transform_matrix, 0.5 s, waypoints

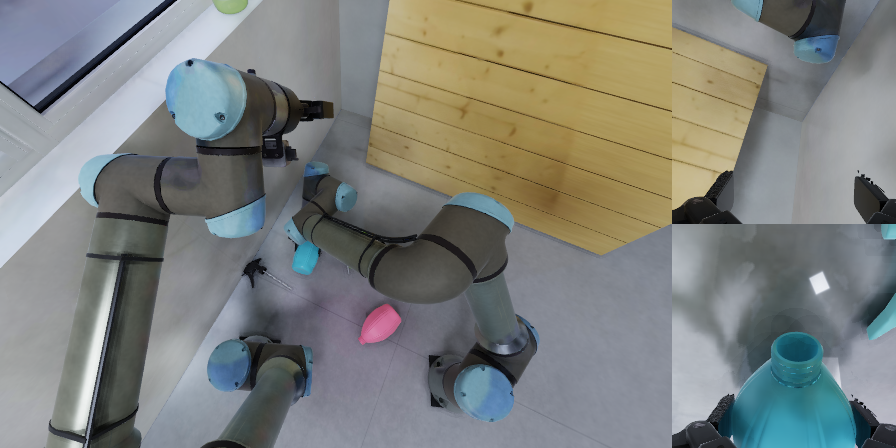R 363 182 36, -61 11 -79, -17 -99 0, 81. L 492 140 552, 70 -12 -70, 4 99 -13, 87. Camera 59 15 965, 41 7 -91, 9 -99 -4
right matrix: 0.776 -0.170 -0.608 0.363 -0.131 -0.985 0.109 0.182 -0.617 -0.004 -0.787 0.036; gripper: 0.081
left matrix: -0.712 0.040 0.701 0.492 -0.064 0.991 -0.121 0.140 -0.700 -0.131 -0.702 0.552; gripper: 0.087

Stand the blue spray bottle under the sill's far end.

right matrix: 0.775 -0.170 -0.608 0.364 -0.132 -0.985 0.107 0.182 -0.617 -0.003 -0.787 0.059; gripper: 0.042
left matrix: -0.712 0.041 0.701 0.491 -0.064 0.990 -0.122 0.140 -0.699 -0.132 -0.702 0.552
